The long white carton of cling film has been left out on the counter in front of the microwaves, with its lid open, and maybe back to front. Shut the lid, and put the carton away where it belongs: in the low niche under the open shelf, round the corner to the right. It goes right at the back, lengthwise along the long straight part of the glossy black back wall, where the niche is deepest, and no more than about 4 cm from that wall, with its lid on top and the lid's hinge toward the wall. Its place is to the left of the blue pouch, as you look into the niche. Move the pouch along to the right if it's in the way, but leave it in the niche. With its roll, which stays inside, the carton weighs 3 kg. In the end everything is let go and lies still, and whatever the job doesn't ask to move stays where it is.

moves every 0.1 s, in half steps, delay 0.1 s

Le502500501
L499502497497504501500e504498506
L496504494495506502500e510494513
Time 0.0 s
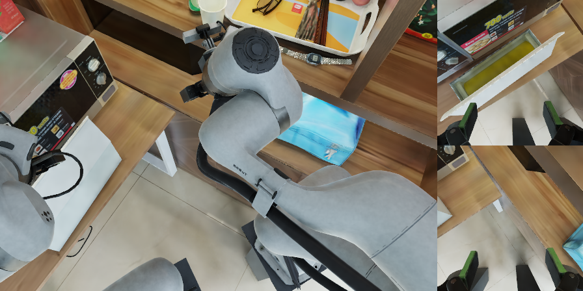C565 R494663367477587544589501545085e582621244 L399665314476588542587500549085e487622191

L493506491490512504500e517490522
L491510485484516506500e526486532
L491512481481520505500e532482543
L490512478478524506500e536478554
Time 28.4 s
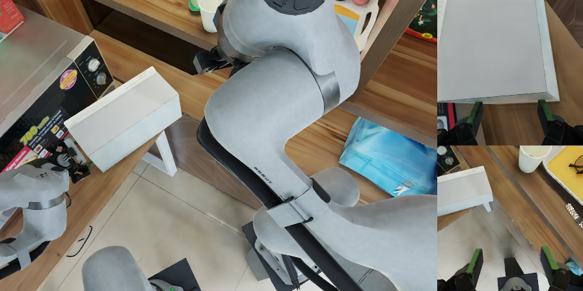C565 R506621356485586548591492542074e579622241 L390742359526570566558543431073e389627233

R507434479478498506500 L532494537506504496500
R501458487479496504500 L533494540508504497500
R495482496480496500500 L535494541508506497500
R490502502483496499500 L536494543508506497500
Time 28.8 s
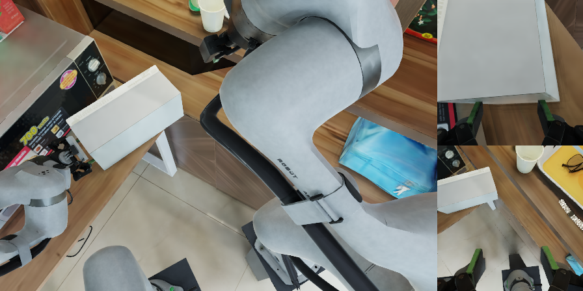C565 R509612353483587546591496541074e578621242 L391742361527569567557544431073e389628235

R488512504484496498500 L537494546508508497500
R488514502486496498500 L537494546508508497500
R491514501486496498500 L537494546508508497500
R492508503487496499500 L537494546508508497500
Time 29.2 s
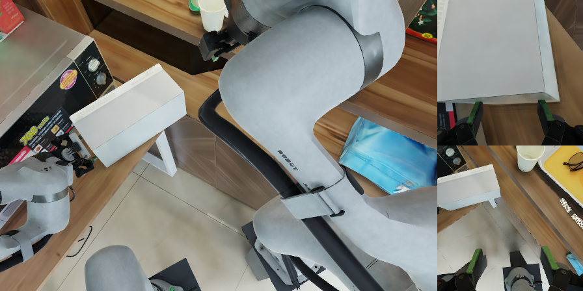C565 R508612353483589543591497542074e578619244 L393742364529569566556544430073e388628237

R496504505492498499500 L535494545508508497500
R497500503 L535494545508508497500
L536494543508510497500
L536494543508510497500
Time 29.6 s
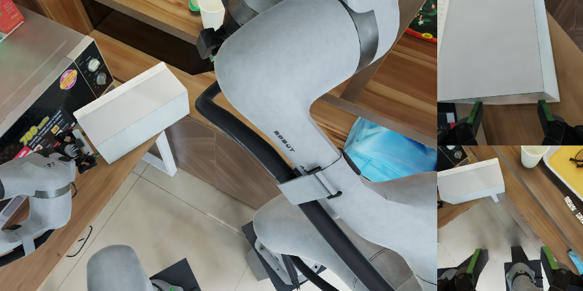C565 R507613354483591539590499543074e577617246 L395742367530569566554545429073e387629239

R502500496 L536496543508510497500
R503502497 L536496543508510497500
R503502497 L538496544508510497500
R503502497 L539496542508510497500
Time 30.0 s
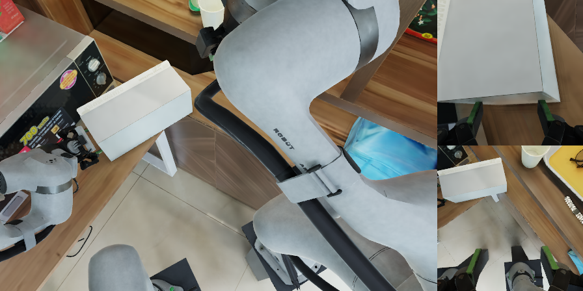C565 R507613354483591538590499543074e577616246 L397742371532568566552545428073e387630242

R503502497 L539494542508510497500
R503504497 L539494542508510497500
R503504499 L539494542507510499500
R501504498 L540496540507510499500
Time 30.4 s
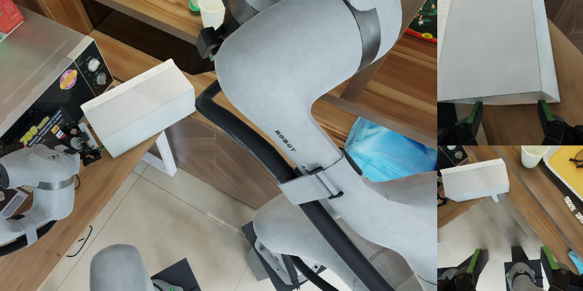C565 R507612354483591539590499543074e577617246 L399742374534568565550546427073e386630245

R500506500 L540496540507510499500
R500506500 L540496538508510497500
R500506500 L540496538508510497500
R501504503 L540496538508510497500
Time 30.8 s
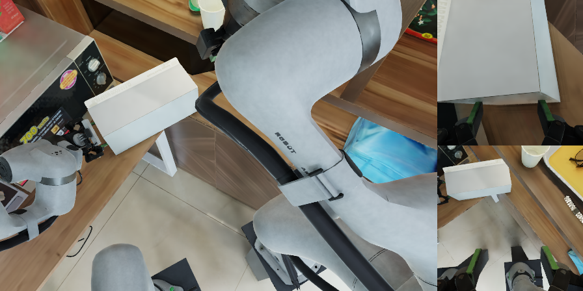C565 R507613353483591539590498543074e577617246 L401741377535568565548547425073e386631247

L540496538508510497500
L541496537508510497500
L543496537507510499500
L528500527505508498500
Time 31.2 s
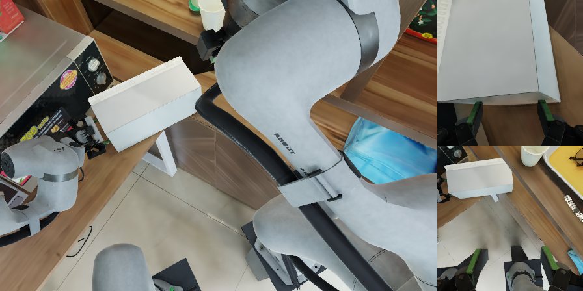C565 R507613353483591539590498543074e577617245 L403741379537567564546547425073e386631249

L515502517505506498500
L504502510506504496500
L500504506506504496500
L494504504505504498500
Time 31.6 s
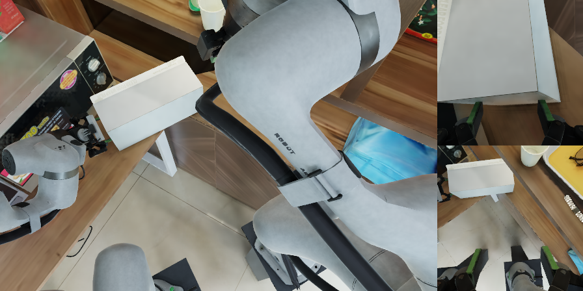C565 R507613353483591539590498543074e577617245 L404741381538567564544547424073e386632251

L488504502505502498500
L483506499
L479506498
L479504498
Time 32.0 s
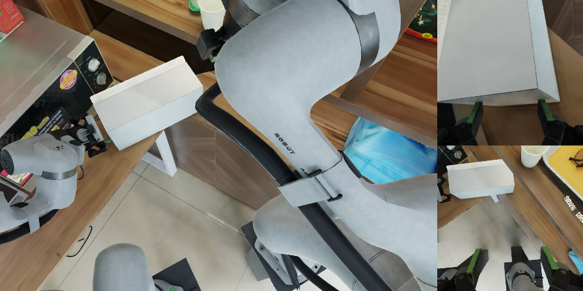C565 R507613354483590539590498543074e577617245 L404742381540567563544547423073e385632251

L479502498
L478502500
L478500500
L478500500
L478500500
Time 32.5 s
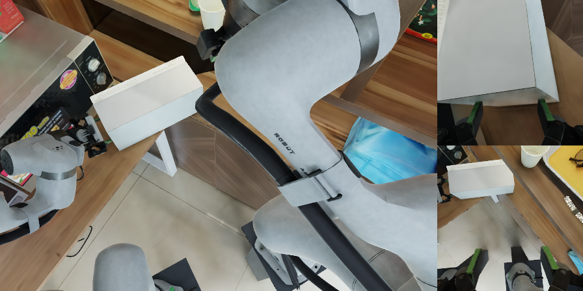C565 R507613354483590539590498543074e577617245 L404742380540566563543547423073e385633250

L478500500
L481500499
L486500498
L492498499
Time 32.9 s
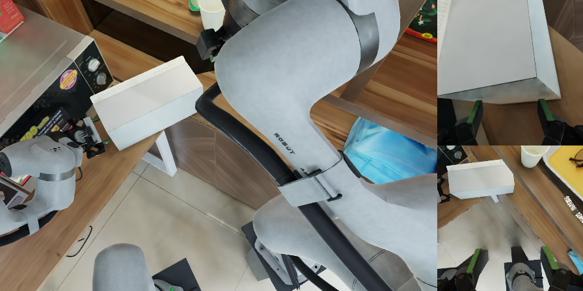C565 R507613354483590539590498543074e577617245 L402742380540565565544548424073e384634249

L496498500
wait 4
L502500510
L501504518501500503500
L503506525
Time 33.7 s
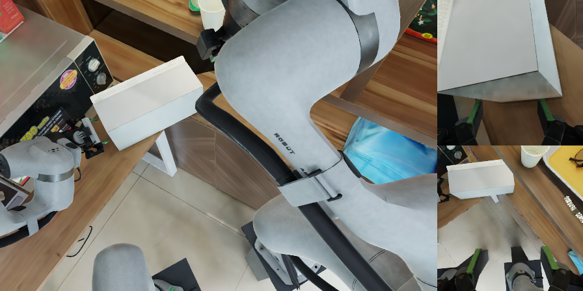C565 R507613354483590539590498543074e577617245 L401742380540565565544549425073e384635249

L502510531
L507512529
L513512525
L518510520
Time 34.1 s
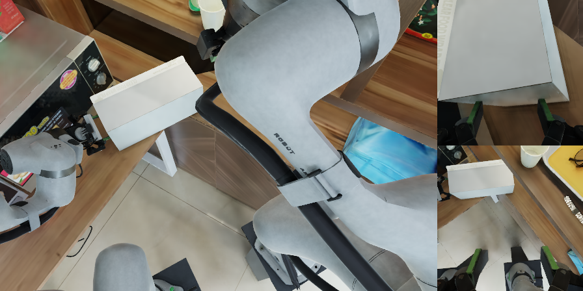C565 R507613354483590539590498543074e577617245 L402742384540565565543550425073e384635251

L527506518
L537502520
L545500521
L554498522
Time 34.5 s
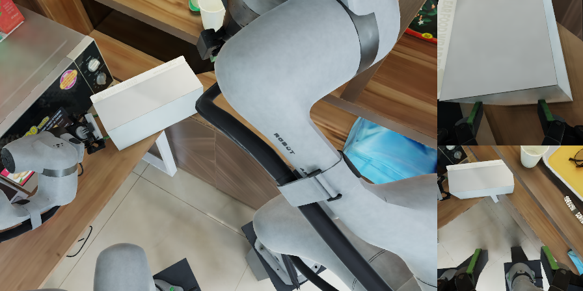C565 R507613354483590539590498543074e577617245 L402742385537565566543551425073e384635252

L562496522498502495500
L569494522499502493500
L577492523499502493500
L578492526497504492500
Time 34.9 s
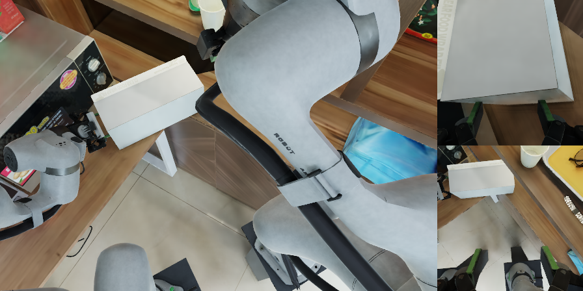C565 R507613354483590539590498543074e577617245 L402741386536565566542552426073e384635253

L581492529498506490500
L580492531498508490500
L579492533498508490500
L577494534498510490500
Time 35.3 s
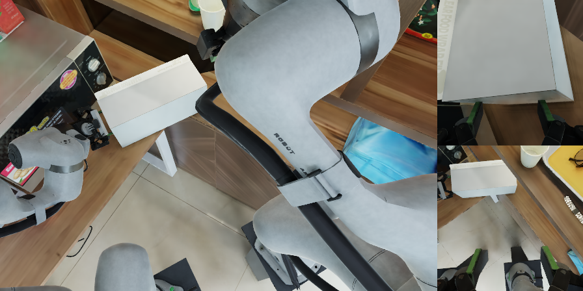C565 R507613354483590539590498543074e577617245 L405741388537565566541553426073e384635256

L577496534498510490500
L575496533498510490500
L575498533498510490500
L573500533498510490500
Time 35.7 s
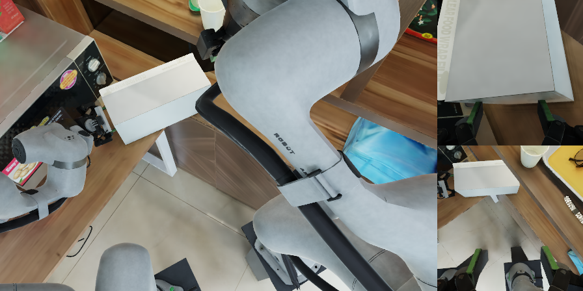C565 R507613354483590539590498543074e577617245 L408740391538565566539554425073e385635258

L573502533498512490500
L573502533498512490500
L573504533498512490500
L574504531498512490500
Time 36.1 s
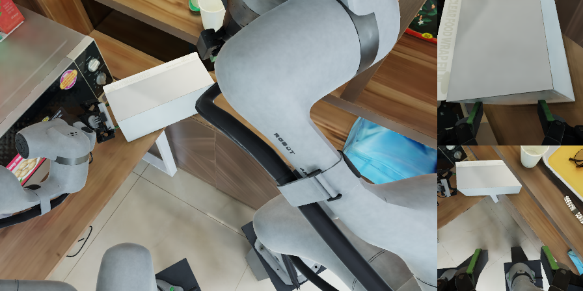C565 R507613354483590539590498543074e577617245 L410739394539565566537554425073e385635261

L574506531498512490500
L575506529498512490500
L575506529498512490500
L577506530498512490500
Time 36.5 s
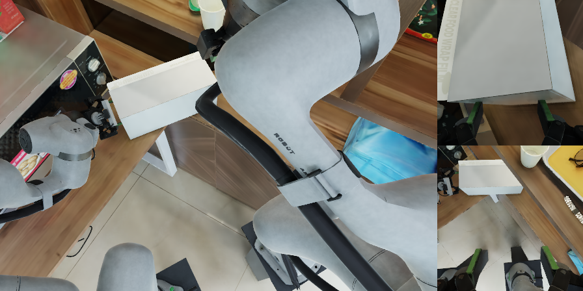C565 R507613354483590539590498543074e577617245 L413739397540565565535555424073e386636263

L577506528498514490500
L577508528498514490500
L578508526496514490500
L578508526496514490500
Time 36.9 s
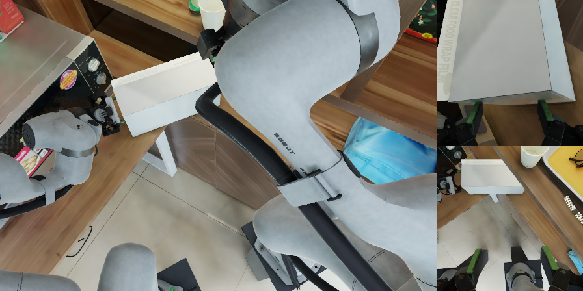C565 R507613354483590539590498543074e577617245 L415739400541564564533555423073e387636266

L581508525496514490500
L581508523496514490500
L581508523496512490500
L582508521496512490500
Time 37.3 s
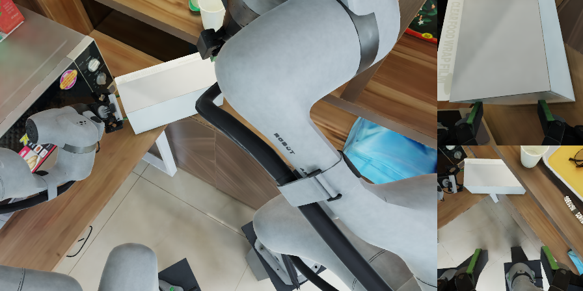C565 R507613354483590539590498543074e577617245 L418738402543564563530556423073e388636269

L583508519496512490500
L583510519494512489500
L585510520494512489500
L586510518494512489500
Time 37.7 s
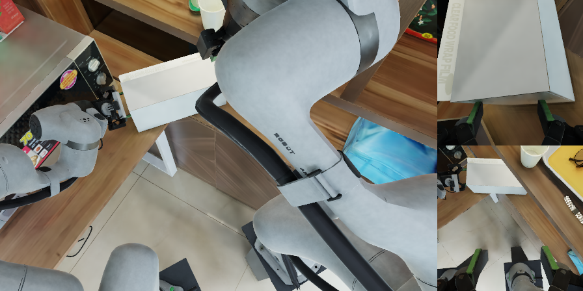C565 R507613354483590539590498543074e577617245 L421738404544564563529556422073e388636271

L586508518494512489500
L586508516494512489500
L584508516494512489500
L585510514494510489500
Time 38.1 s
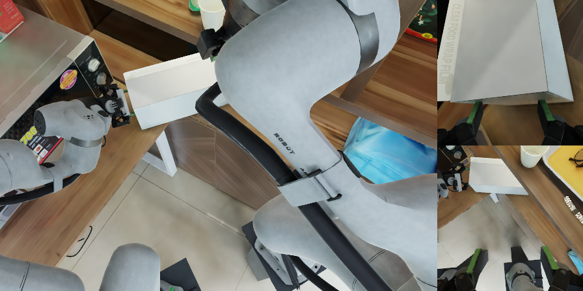C565 R507613354483590539590498543074e577617245 L424738407546564562527556422073e389637273

L585510514494510489500
L585510514494510489500
L586510512493508491500
L586508512493508491500
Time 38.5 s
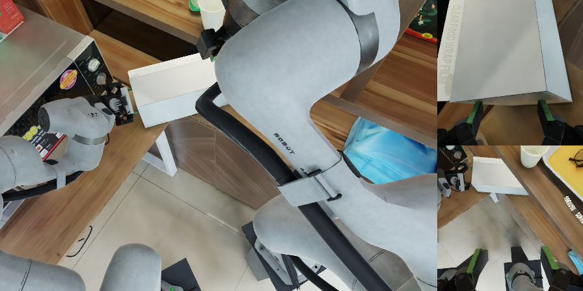C565 R507613354483590539590498543074e577617245 L428737408547564561526556421073e390637275

L587508510493508491500
L587508510495508491500
L585508509495506491500
L586508507495506491500
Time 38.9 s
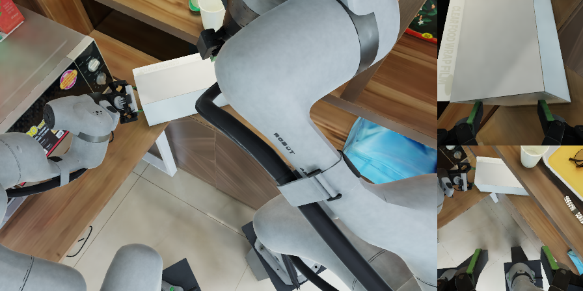C565 R507613354483590539590498543074e577617245 L432737410548564560525555421073e391637277

L586508507495506491500
L586508506495504491500
L589508504495504491500
L571510501495504491500
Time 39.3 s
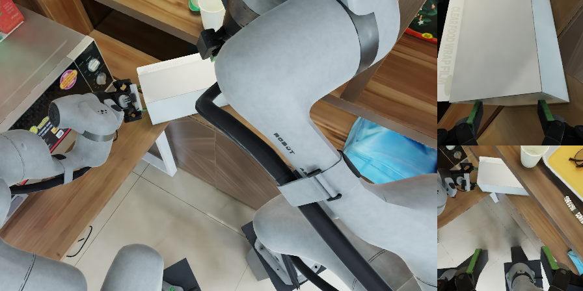C565 R507613354483590539590498543074e577617245 L435737411549564560524555420073e392637279

L555512499495504491500
L541512495495502491500
L533514494495502491500
L526514494495502491500
L521516491495502491500
L516516492495502491500
L510516491495504491500
L510516491495504491500
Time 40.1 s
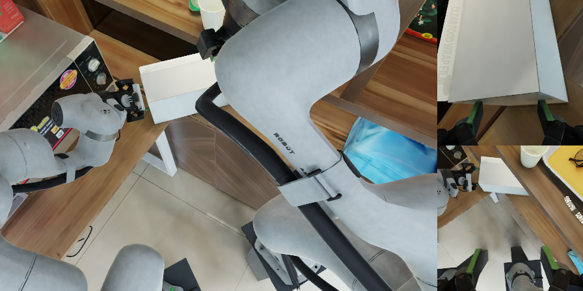C565 R507613354483590539590498543074e577617245 L437738411549564559525555420073e392638280

L512514492494504493500
L511514494496502494500
L511512494496502494500
L511512494496502494500
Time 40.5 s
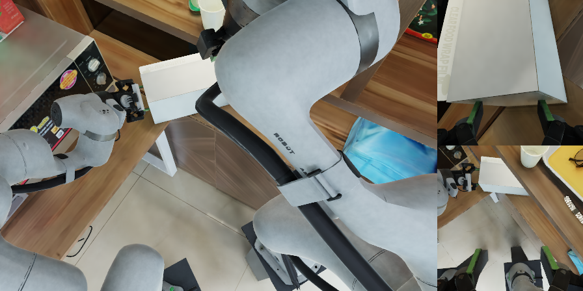C565 R507613354483590539590498543074e577617245 L437738411550563559525555420073e392638280

L511512494496502494500
L511512494495502496500
L510508496
L508504497
L507502499
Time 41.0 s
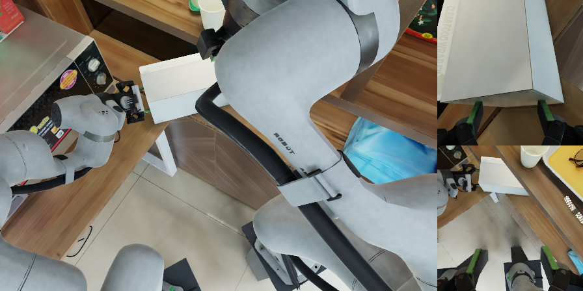C565 R507613354483590539590498543074e577617245 L437739410552564558525553419073e391639280

L509500499
L509500499
L509500499
L509500499
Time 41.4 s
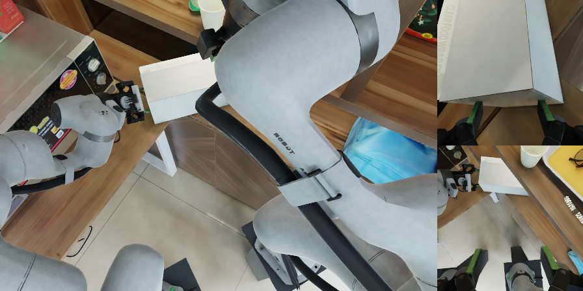C565 R507613354483590539590498543074e577617245 L437739410552564557526553419073e391639280

L509500499
L509500499
L509500499
L509500499
L511504500
L513510501500498500500
L521506502
L529504503
L537502505
L545498506
L552496506
L553492507
L551488508
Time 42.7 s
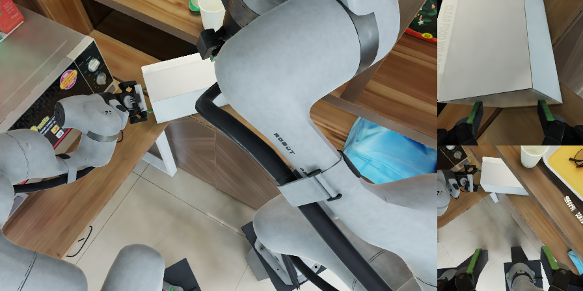C565 R507613354483590539590498543074e577617245 L440740410552564557526552418073e392639281

L551486508
L549486507
L547486507
L547486507
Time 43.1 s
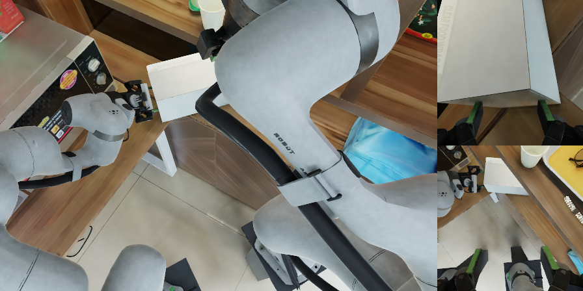C565 R507613354483590539590498543074e577617245 L445740411552564557526551418073e393639283

L546486504504496502500
L548484505
L548484505
L550486505
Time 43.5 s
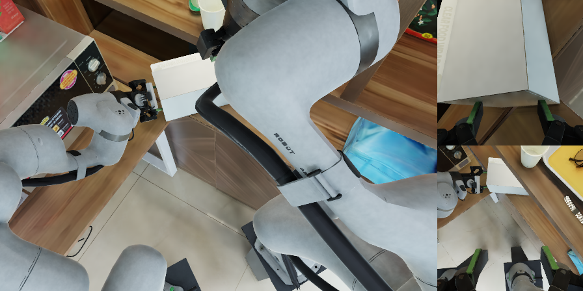C565 R507613354483590539590498543074e577617245 L448739412551564557527552419073e394639285

L549486507
L549486507502496501500
L547486507
L547484507
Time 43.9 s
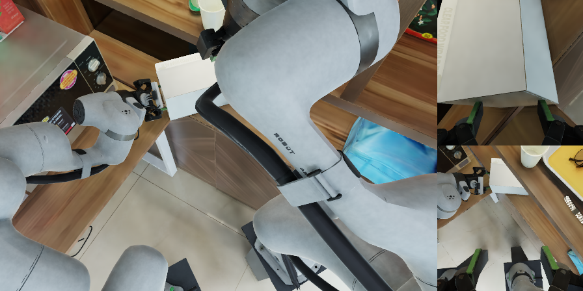C565 R507613354483590539590498543074e577617245 L452739412551564558527551419073e396639286

L545484506
L545484506504496502500
L543484505504496502500
L545484506504496502500
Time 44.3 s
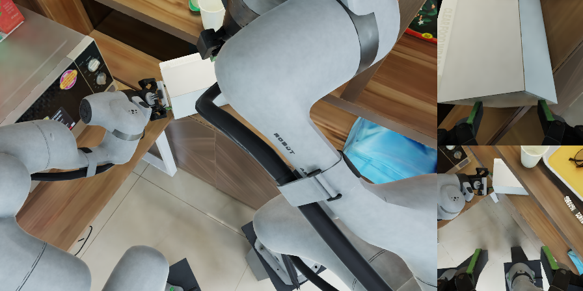C565 R507613354483590539590498543074e577617245 L457739413550564558528551419073e398639289

L544484508
L546484508504496502500
L546484508
L546484508504496502500
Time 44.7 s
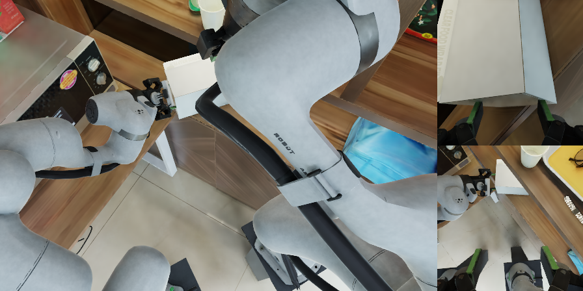C565 R507613354483590539590498543074e577617245 L461739413550564559529551419073e399639291

L546484508
L544484508
L544484508504496502500
L544484508
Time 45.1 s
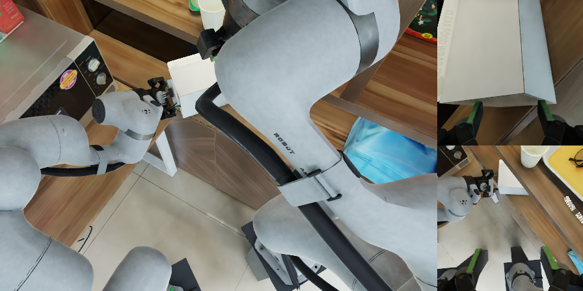C565 R507613354483590539590498543074e577617245 L464739414549564559530551420073e401639292

L546484508
L544484509
L542486509502498501500
L504496512503498499492
